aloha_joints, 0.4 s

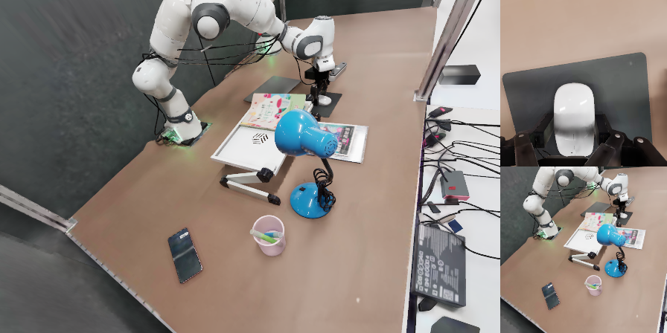R joints 19 48 20 -89 -21 133 61, 568 412 11, 0 1 -100, -22 -98 0, 55. Camera 826 -547 642, -46 51 -73, 86 47 -21
[0.330, 0.833, 0.356, -1.546, -0.370, 2.321, 1.061, 0.87]

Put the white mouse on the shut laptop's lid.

[0.335, 0.828, 0.352, -1.545, -0.373, 2.314, 1.066, 0.23]
